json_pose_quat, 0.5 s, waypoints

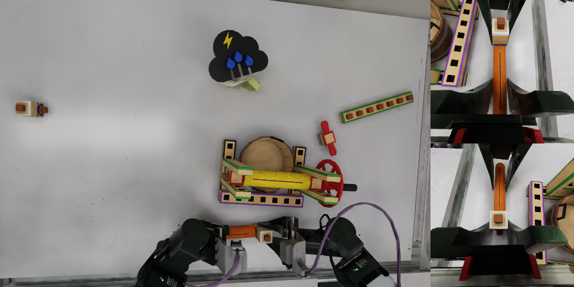R 189 -38 29, -6 90 -43, 100 7 -1, 31. L 185 63 26, -3 -87 -50, -99 -2 10, 31. Camera 449 208 702, -5 -17 -98, 4 -99 16
{"right": {"position": [0.189, -0.038, 0.029], "rotation": [0.391, -0.580, -0.617, -0.362], "gripper": 0.031}, "left": {"position": [0.185, 0.063, 0.026], "rotation": [0.380, 0.636, -0.587, 0.326], "gripper": 0.031}}

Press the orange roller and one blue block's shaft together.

{"right": {"gripper": 0.019}, "left": {"position": [0.184, 0.062, 0.026], "rotation": [0.382, 0.634, -0.590, 0.322], "gripper": 0.049}}
